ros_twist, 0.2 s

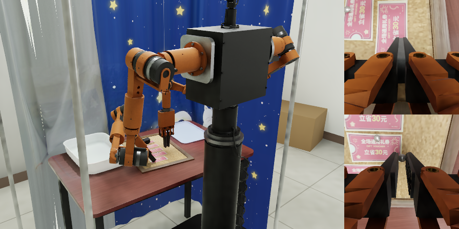R 411 -27 61, 0 0 -100, -19 -98 0, 9. L 376 92 26, -10 -55 -83, -98 19 -1, 0. Camera -815 964 804, 72 -60 -34, -64 -77 0

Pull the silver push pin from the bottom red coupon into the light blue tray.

right_twist: {linear: {x: 0.098, y: -0.226, z: 0.004}, angular: {x: 0.00, y: 0.00, z: 0.00}}
right_gripper: {position: 0.005}
left_twist: {linear: {x: 0.000, y: 0.055, z: -0.003}, angular: {x: 0.43, y: -0.06, z: -0.03}}
left_gripper: {position: 0.000}
